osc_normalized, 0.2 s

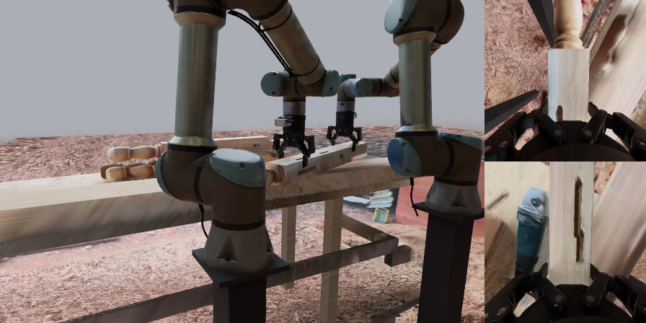R 521 -397 111, -1 1 -100, -90 -43 1, 88. L 333 -1 120, -1 1 -100, 91 42 -1, 87. Camera -649 688 371, 88 -44 -20, -45 -89 0

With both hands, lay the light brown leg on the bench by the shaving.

[0.000, 0.000, -0.011, 0.000, 0.000, 0.000, -1.00, 0.000, -0.001, -0.012, 0.000, 0.000, 0.000, -0.99]
